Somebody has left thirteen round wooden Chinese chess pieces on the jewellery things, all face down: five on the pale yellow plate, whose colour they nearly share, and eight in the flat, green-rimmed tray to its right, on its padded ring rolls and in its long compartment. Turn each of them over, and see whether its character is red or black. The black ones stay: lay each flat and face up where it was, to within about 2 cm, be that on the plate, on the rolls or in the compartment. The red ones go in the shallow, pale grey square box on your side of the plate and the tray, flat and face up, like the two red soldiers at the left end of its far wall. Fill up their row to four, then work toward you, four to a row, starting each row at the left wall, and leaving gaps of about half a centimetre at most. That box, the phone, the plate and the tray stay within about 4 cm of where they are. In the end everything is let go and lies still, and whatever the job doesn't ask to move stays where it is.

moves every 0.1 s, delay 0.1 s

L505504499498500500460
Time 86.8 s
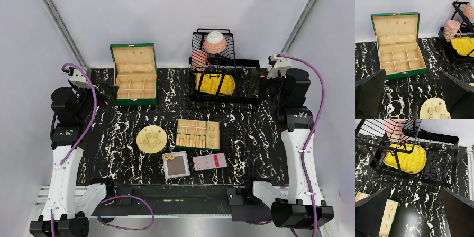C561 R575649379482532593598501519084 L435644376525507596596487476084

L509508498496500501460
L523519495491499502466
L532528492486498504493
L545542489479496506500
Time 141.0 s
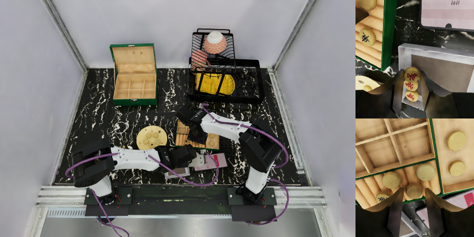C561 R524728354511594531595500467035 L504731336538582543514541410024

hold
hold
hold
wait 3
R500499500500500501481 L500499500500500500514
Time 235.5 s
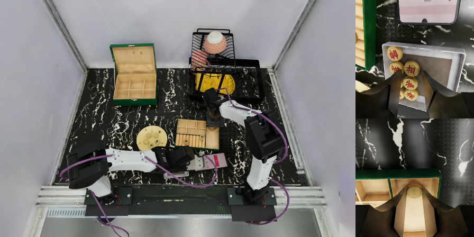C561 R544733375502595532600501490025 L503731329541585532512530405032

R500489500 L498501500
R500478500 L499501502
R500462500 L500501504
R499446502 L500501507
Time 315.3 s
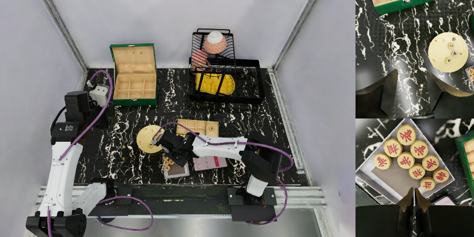C561 R502725328471594516552501585002 L433674359521563575597497475044

R539464509506510503500
R557458519509516505540
R575456524511521505540
R587454528513524505540
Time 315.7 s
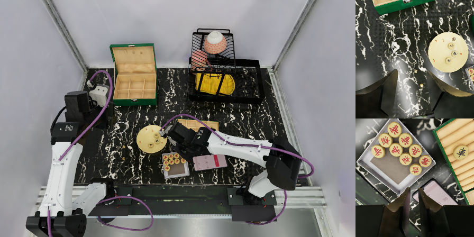C561 R512712334464590526562502579041 L433674359521563575597497475044

R591454529514525505519
R592456528514525504514
R592460526513524503505
R589463524512523502500
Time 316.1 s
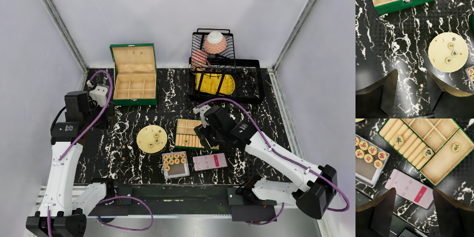C561 R538693347465578552583499556059 L433674359521563575597497475044

R584463522511521504500
R570463518510516505500
R556460517510512506500
R535466511509505505500
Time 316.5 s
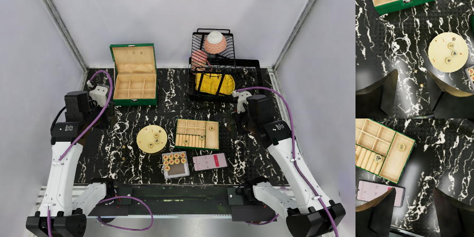C561 R566683356480571568596499529059 L433674359521563575597497475044

R520475506507501504500
R506487500504498502500
R500494498502497501500
R497495497501497501500
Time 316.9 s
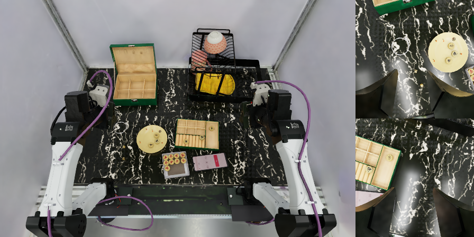C561 R571678358479566572596500527059 L433674359521563575597497475044

R498496497
R499496497
R499495497
R499495497
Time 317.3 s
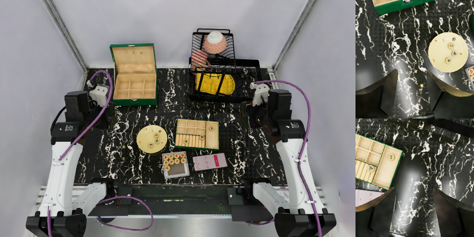C561 R570678358478567571596501529059 L433674359521563575597497475044

R500496498
R500497498
R500498498
hold
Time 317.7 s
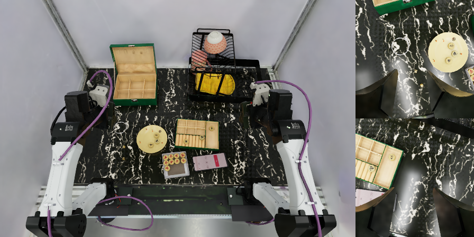C561 R570677358478566572596501529059 L433674359521563575597497475044

hold
hold
hold
hold
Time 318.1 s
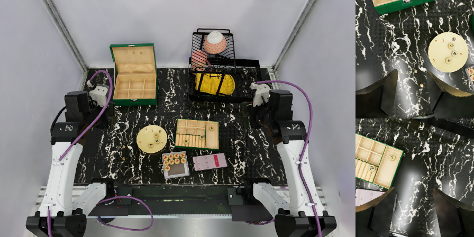C561 R570677357478566572596501529059 L433674359521563575597497475044

hold
hold
hold
hold
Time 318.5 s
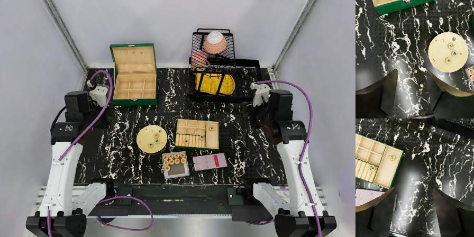C561 R570677357478566572596501529059 L433674359521563575597497475044

hold
hold
hold
hold
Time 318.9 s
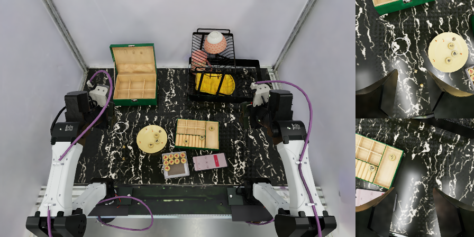C561 R570677357478566572596501529059 L433674359521563575597497475044

hold
hold
hold
hold
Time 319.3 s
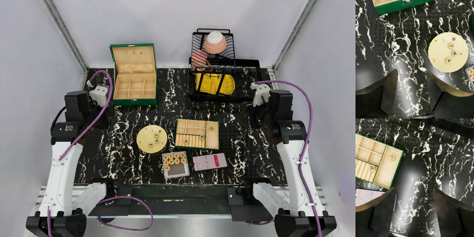C561 R570677357478566572596501529059 L433674359521563575597497475044

done
